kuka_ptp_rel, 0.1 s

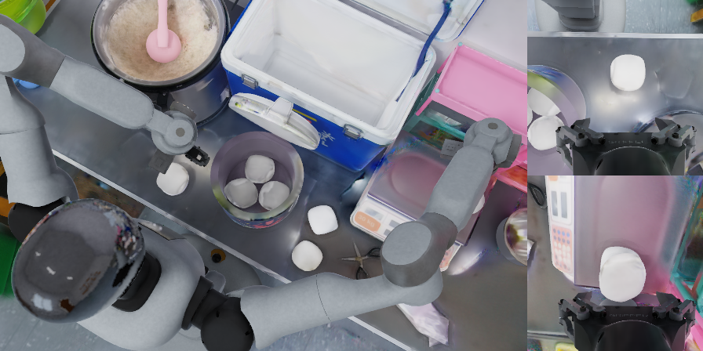R joints -131 -50 60 49 20 10 -70, 585 -601 222, 4 -32 -95, 99 11 0, 100. L joints 113 61 -79 -129 -14 -5 64, 305 125 211, 9 13 -99, -1 99 13, 101. Camera 76 -245 1397, 23 12 -97, 48 -88 0

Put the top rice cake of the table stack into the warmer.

R: GRIP(100.3)
L: PTP_REL {A1 1.42, A2 -1.51, A3 2.56, A4 0.15, A5 2.12, A6 -1.06, A7 -2.39}
L: GRIP(101.8)
